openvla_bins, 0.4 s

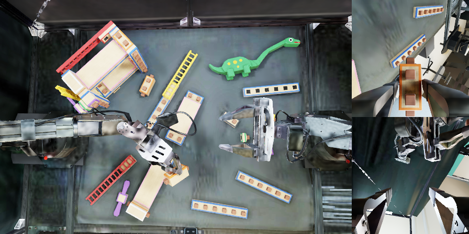R 113 37 552, -98 9 -18, 5 98 20, 60. L -3 150 686, 62 60 52, 57 11 -81, 31. Camera 862, -6 -10 -99

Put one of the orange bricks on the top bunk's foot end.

151 120 99 115 125 143 255 123 126 133 148 142 145 0
